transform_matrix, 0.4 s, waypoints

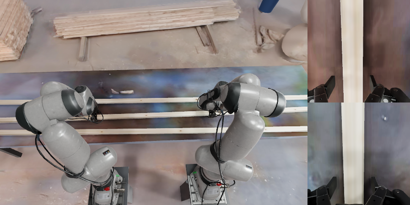R 447 -423 16, 0 0 -100, -100 0 0, 70. L 443 425 22, 0 0 -100, 100 0 0, 70. Camera -175 22 1178, 53 -2 -85, -4 -100 0
right matrix: -0.001 -1.000 -0.003 0.447 -1.000 0.001 0.000 -0.423 0.000 0.003 -1.000 0.016; gripper: 0.070
left matrix: -0.003 1.000 -0.001 0.443 1.000 0.003 0.001 0.425 0.001 -0.001 -1.000 0.022; gripper: 0.070

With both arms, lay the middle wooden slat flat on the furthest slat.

right matrix: 0.000 -1.000 -0.004 0.447 -1.000 0.000 -0.002 -0.423 0.002 0.004 -1.000 0.015
left matrix: -0.004 1.000 -0.003 0.444 1.000 0.004 -0.003 0.425 -0.003 -0.003 -1.000 0.019
